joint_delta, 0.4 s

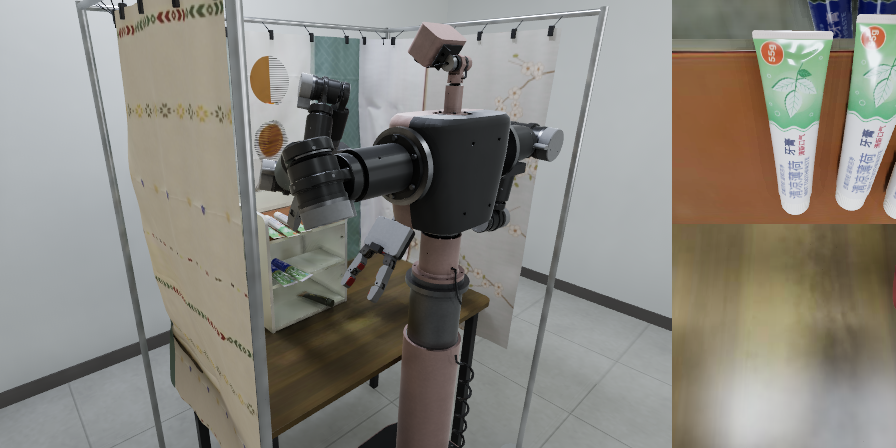R joints -86 96 90 -97 36 98 -85, 298 3 122, 0 66 -75, 100 0 1, 106. L joints -154 -112 -67 95 0 -140 -32, 402 120 364, 39 -1 -92, 4 100 1, 106. Camera -596 848 805, 72 -60 -34, -64 -77 0

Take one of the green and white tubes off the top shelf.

R500500500500500500500499 L502494517485522533483459
